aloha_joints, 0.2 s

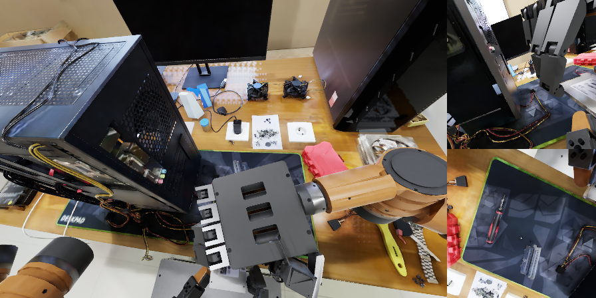R joints 139 -67 30 71 -33 46 -113, 299 -99 112, 0 4 -100, -29 -96 -4, 63, tips -94 -70 152, -123 -147 149, -87 -153 152, -37 -90 43, -19 -109 35. L joints -99 -102 -51 102 -38 -44 -67, 231 -79 113, 87 0 -50, 18 -93 32, 72, tips -96 69 153, -121 147 151, -94 163 152, -37 90 43, -19 109 35. Camera 283 -124 499, 51 17 -84, 12 -98 -12
[-1.725, -1.785, -0.894, 1.778, -0.660, -0.763, -1.177, 0.48, -0.096, 0.069, 0.153, -0.121, 0.147, 0.151, -0.094, 0.163, 0.152, -0.037, 0.090, 0.043, -0.019, 0.109, 0.035, 2.426, -1.165, 0.520, 1.231, -0.583, 0.801, -1.971, 0.42, -0.094, -0.070, 0.152, -0.123, -0.147, 0.149, -0.087, -0.153, 0.152, -0.037, -0.090, 0.043, -0.019, -0.109, 0.035]

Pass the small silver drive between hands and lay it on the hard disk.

[-1.763, -1.766, -0.869, 1.772, -0.651, -0.746, -1.230, 0.39, -0.095, 0.070, 0.153, -0.119, 0.144, 0.151, -0.083, 0.149, 0.152, -0.037, 0.091, 0.043, -0.019, 0.109, 0.034, 2.426, -1.165, 0.520, 1.230, -0.583, 0.801, -1.972, 0.41, -0.095, -0.070, 0.152, -0.122, -0.146, 0.149, -0.087, -0.153, 0.152, -0.037, -0.090, 0.042, -0.019, -0.109, 0.035]
